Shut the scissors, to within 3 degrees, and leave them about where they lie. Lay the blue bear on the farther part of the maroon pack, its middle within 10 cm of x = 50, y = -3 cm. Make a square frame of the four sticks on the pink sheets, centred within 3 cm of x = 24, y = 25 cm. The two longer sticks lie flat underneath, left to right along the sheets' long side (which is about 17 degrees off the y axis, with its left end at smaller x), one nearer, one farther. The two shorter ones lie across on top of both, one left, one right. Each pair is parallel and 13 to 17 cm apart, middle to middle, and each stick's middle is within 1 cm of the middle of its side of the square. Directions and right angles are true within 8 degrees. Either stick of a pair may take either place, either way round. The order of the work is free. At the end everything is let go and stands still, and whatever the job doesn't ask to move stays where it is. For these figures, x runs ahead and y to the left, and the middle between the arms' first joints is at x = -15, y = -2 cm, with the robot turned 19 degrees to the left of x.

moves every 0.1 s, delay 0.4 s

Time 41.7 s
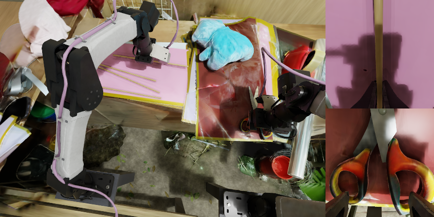C568 R579643281500600499599499485061 L478641357501597522479522405005

R500504503 L500495506503498498496
R500503503 L500495505502498498495
R500503503 L500495504502498499496
R500503503 L500494504502498499496
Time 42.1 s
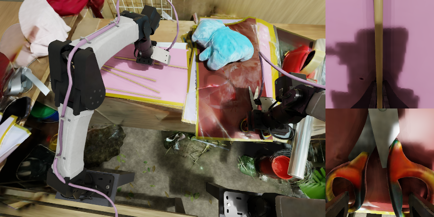C568 R579646281500600499599499485061 L478642358502597524479523405005

R500503503 L500494505502498499496
R500503502 L500495504
R500503501 L500495504
R500503501 L500495504
R500503501 L500495503
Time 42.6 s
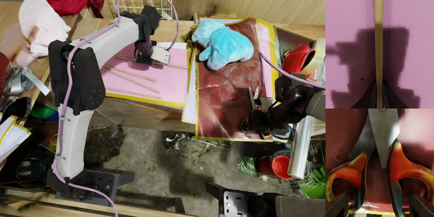C568 R579646281500600499599499485061 L478642359502597524480524405005

R500503501 L501495502
R500503501 L501495502
R500503501 L501495502
R500503501 L501495502
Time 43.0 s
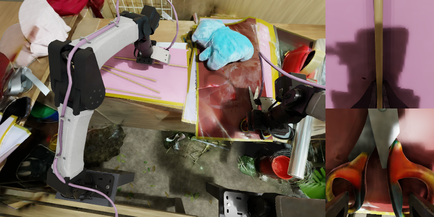C568 R579646281500600499599499485061 L478642359502597524481524405005

R500503501 L501496502
R500503501 L501497501
R500503501 L500498500
R500503501
R500503501
R500502501500500500486 L500501499
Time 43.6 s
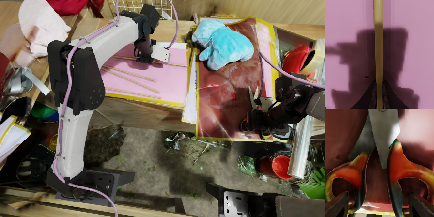C568 R579646281500600499599499485061 L478641360502597525481525405005

R500501501500500500486 L500503499500501499496
R499501501500500501478 L500505499
R498500501500500501485 L500508499
R497500501500500501478 L500507497499501499516
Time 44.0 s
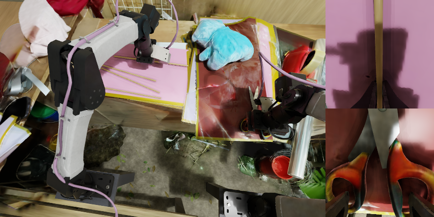C568 R580646281501600498599499485055 L478641360502597525481525405005

R496501501500500502485 L500505497499501499515
R496500501500500502486 L500491496499501499513
R497500501500501502491 L499478493499501499500
R497500501500500502491 L499467493501501499500
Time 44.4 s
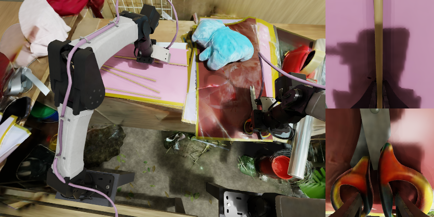C568 R580646281503600499599497485027 L478642361503596527481527405007

R497500501500500502491 L500456496504501497500
R497500501 L492457492501503498500
R497500501 L484464486497506500500
R497499501500500502514 L466479471489510503505
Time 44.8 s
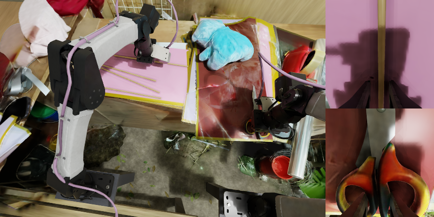C568 R580646281503600499599497485022 L478641360502597526481526405019

R497499500500500502513 L453490460483514506505
R498494500500500501509 L445496450481517507506
R503489499 L444497445481519507500
R503475499 L455499450484518505500
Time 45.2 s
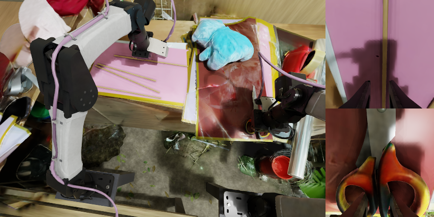C568 R580646281502600499599498485024 L474630359503596527479527406021

R504461499 L467500459487517503500
R504447500501500497500 L484508473491513501500
R504437498501500497500 L495517481494509500500
R504439494500500497500 L502522486496506499500
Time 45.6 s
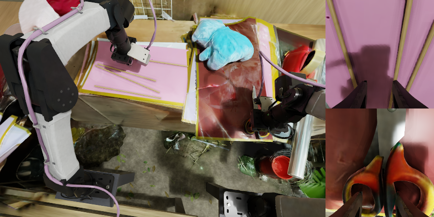C568 R579645281498600498599501484033 L455630346498599510467509406027

R503445490498501497500 L504523491497504499500
R502458486497500497500 L504519494499504498500
R502467486497500497500 L504518496499503498500
R502477487498500497500 L503517493497503498500
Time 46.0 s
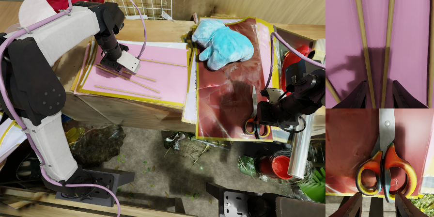C568 R579631285498600501599502485033 L450633340496600504460502409027

R503482490499500497500 L504513493497503498500
R504485493500500496500 L504511492497503499500
R504485495502500496500 L503511490496502499500
R505486497502500496500 L502510489495502499500
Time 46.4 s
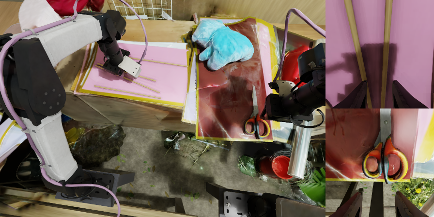C568 R579623283498600498599502484033 L450637341496600506459504409027

R505486497503500496500 L502509490495502499500
R505488498502500496500 L502509489495502499500
R504492498501500497500 L502509490495502500500
R504497499 L501507492496501500500
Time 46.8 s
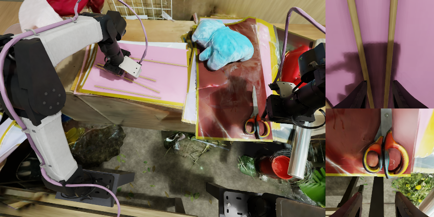C568 R578622282497600497599502484033 L451638342497600507458505409027

R503501499 L501505495
R502501500 L500505496
L499505496
L499504497
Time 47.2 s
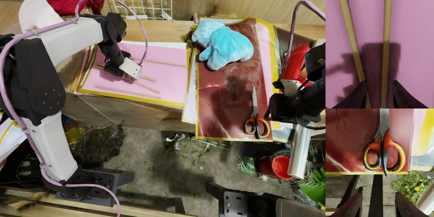C568 R579619282499600499599501484033 L451639340498600505458504410027

L499502498
hold
hold
hold
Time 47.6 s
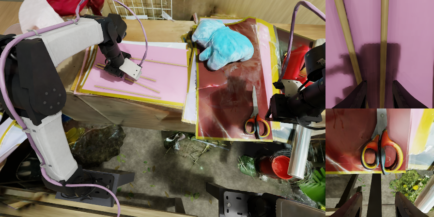C568 R579619282500600499599499484033 L451640339498600503457502410027

L500504500
L500508500
L500512500
L500513503
L501513505
L501511506
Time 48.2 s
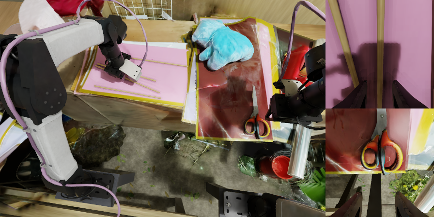C568 R580619282500600499599499484033 L451641338497600502457501410027

L501512506
L501513506
L501512505
L501512504
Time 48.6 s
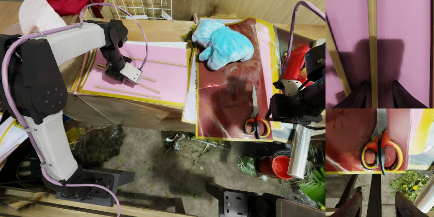C568 R580619282500600499599499484033 L450643337497600501457499410027

L501512504501501500494
L501512504501501500494
L501512504501500500475
L500512504501500500478
L498512499499500501492
L498512497
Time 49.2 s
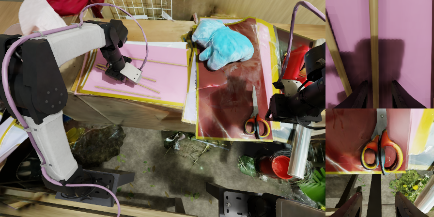C568 R580619282500600499599499484033 L451643338498600502457501410022

L498512497
L498512497
L498490497
L498468497
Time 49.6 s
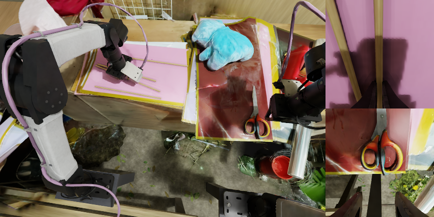C568 R580619282500600499599499484033 L451644340499600504457503410005

L498456497
L499446499
L506453495
L512460489
L524468480502496500496
L535469476503492500496
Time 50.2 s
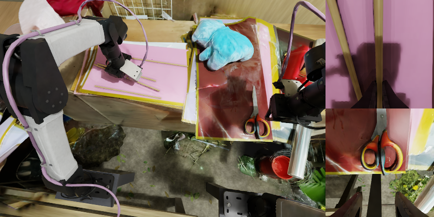C568 R580619282500600499599499484033 L451638339498600502457501410005

L541469473505484499496
L541469474506477498496
L533473479506476498496
L526476487507477498496
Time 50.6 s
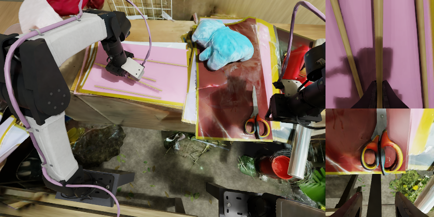C568 R580619282500600499599499484033 L457636334497600498457496410005

L515486496507483497496
L507494502507488497496
L502499506507492497496
L503500510508495497496
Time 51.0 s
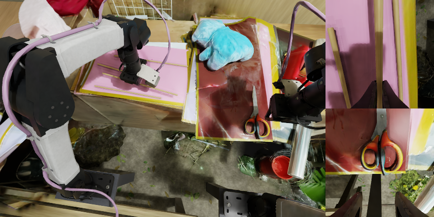C568 R580619282500600499599499484033 L470635325496600496471495404005

L504499511508496497496
L504498511507497497496
L504495511506497497496
L503494510506498498496
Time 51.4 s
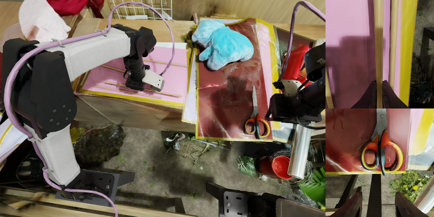C568 R580619282500600499599499484033 L471641322495600496479495402005

L502492509505498498495
L501491506504498499496
L502489506504498499496
L501489506503498499496
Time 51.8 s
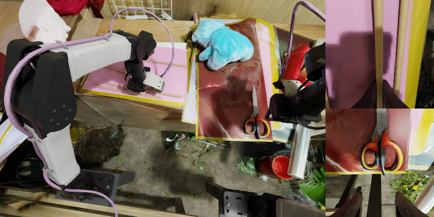C568 R580619282500600499599499484033 L471643324497600499479499402005

L501489506503498499496
L501489505503498499495
L501489505503498499496
L501489505503499499496
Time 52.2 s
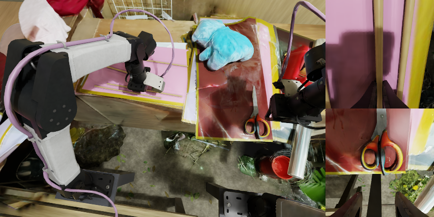C568 R580619282500600499599499484033 L471644324497600500479499402005

L501489505503499499496
L501490505
L501490505
L501490504
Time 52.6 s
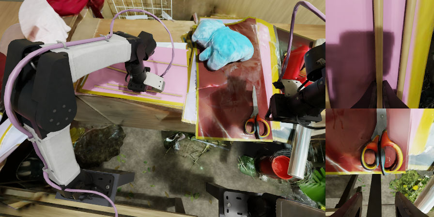C568 R580619282500600499599499484033 L471644324497600500481499402005

L500493503
L500496501
hold
L499502499
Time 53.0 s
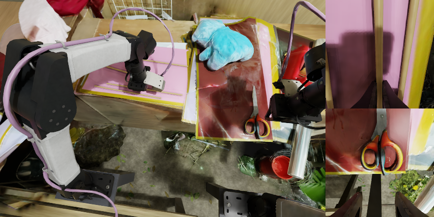C568 R580619282500600499599499484033 L472642325498600502481501402005

hold
hold
hold
hold
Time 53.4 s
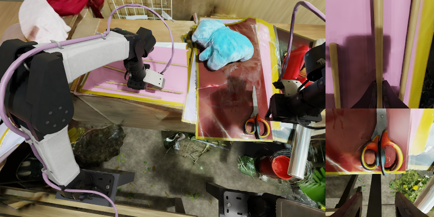C568 R580619282500600499599499484033 L472641325498600503481502402005

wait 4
L500505499
L499509499
L499511499
L499513498
L498513497499500500516
L498512496499501501516
L498493496499501501513
L499475496
L499462496
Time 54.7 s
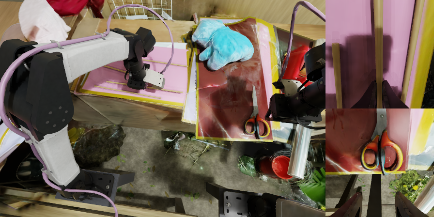C568 R580619282500600499599499484033 L472642326499600504481504402007

L500451499
L502459509502501499500
L502472518503501499500
L504488538506501498505
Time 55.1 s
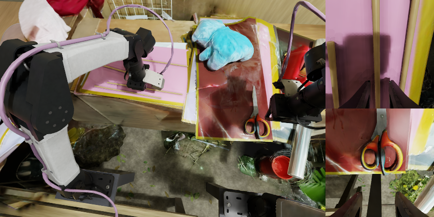C568 R580619282500600499599499484033 L472638326498600503481502402019

L506502554507502498505
L509514566510502497506
L510519569512503496500
L510518557513503495500
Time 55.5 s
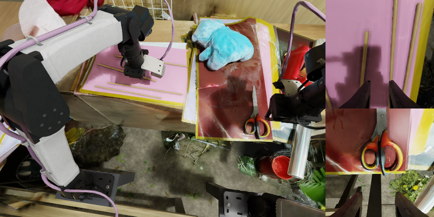C568 R580619282500600499599499484033 L474624333502599511482511402021

L511514550514504495500
L510519532509503497500
L509526521504503499500
L507533512499503500500
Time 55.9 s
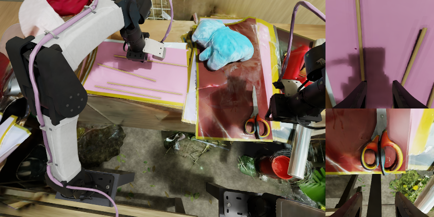C568 R580619282500600499599499484033 L475626353506597522483523404027

L506536507497502501500
L505533505496502501500
L504529504497502501500
L504522504
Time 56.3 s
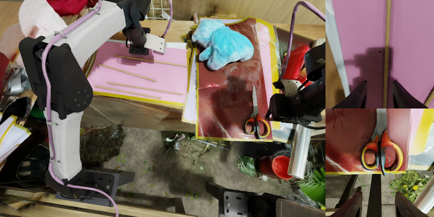C568 R580619282500600499599499484033 L476629360508596528482529406027

L504519502
L504517503
L504516503
L504516502
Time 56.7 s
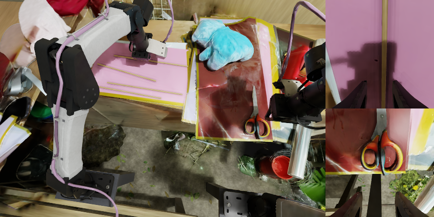C568 R580619282500600499599499484033 L476635360507597525481526405027

L504516502
L504516502
L503516502
L503515501
L503510500
L502504500
hold
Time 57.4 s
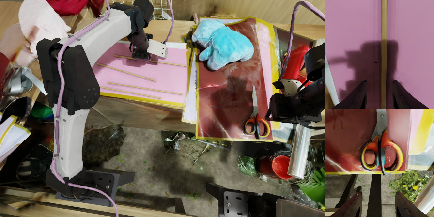C568 R580619282500600499599499484033 L477637361507597525481526405027

hold
L501499498
hold
L500503499
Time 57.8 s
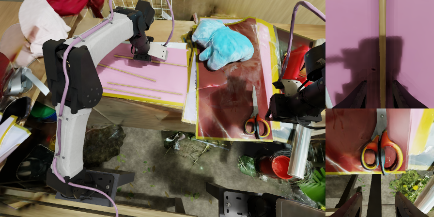C568 R580619282500600499599499484033 L477640361507597525480526405027

L500507499500499501500
L500511499
L499515499
L498516499
L498515500
L498516499
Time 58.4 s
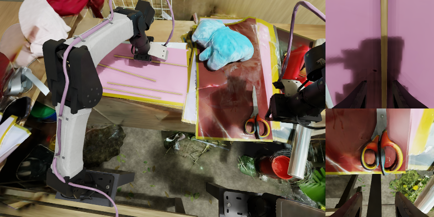C568 R580619282500600499599499484033 L477640362507597525480526406027

L498517499
L498517499
L498518499
L498517499
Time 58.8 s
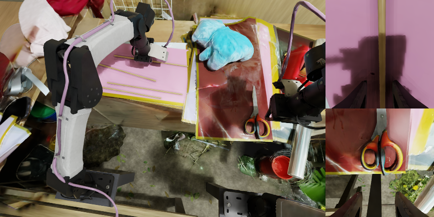C568 R580619282500600499599499484033 L477641362508596525480526406027

L498517499
L498517499499498501495
L498518499499498501495
L498518499499498501474
L498517499498498501477
L497516498498498501492
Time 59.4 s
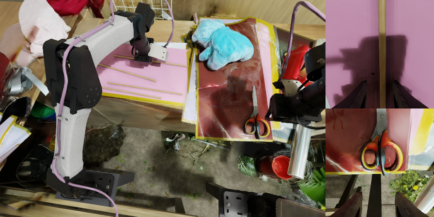C568 R580619282500600499599499484033 L477641362508596526480527406026

L497516498498498502495
L497516498498499502495
L497516497498499502495
L497494497499499501495
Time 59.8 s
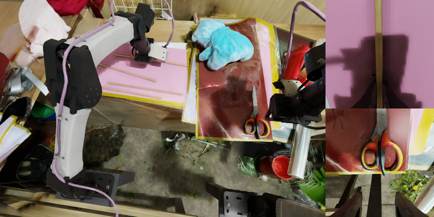C568 R580619282500600499599499484033 L477642362508596526480528406005

L497471497500499500495
L497460497503499500495
L498448498505499498495
L500447500507499497495
